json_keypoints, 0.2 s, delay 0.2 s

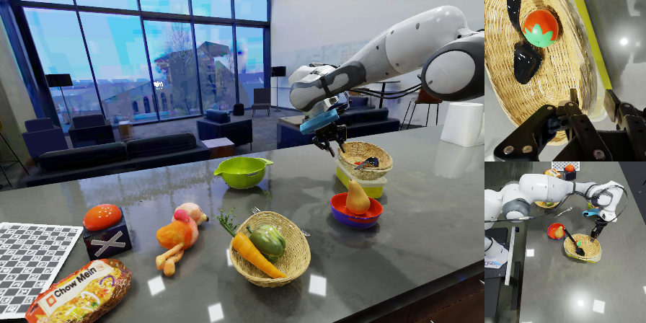R 684 -31 124, -27 -43 -86, 65 58 -49, 36. Camera 2 608 421, 88 -31 -35, -35 -93 -5
{"arm": {"points": [716.1, 21.1, 227.6, 665.9, -46.6, 137.7, 702.2, -14.5, 110.5]}}

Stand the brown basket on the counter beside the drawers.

{"arm": {"points": [706.8, 22.2, 229.6, 671.1, -38.4, 131.9, 684.4, -27.2, 122.1]}}
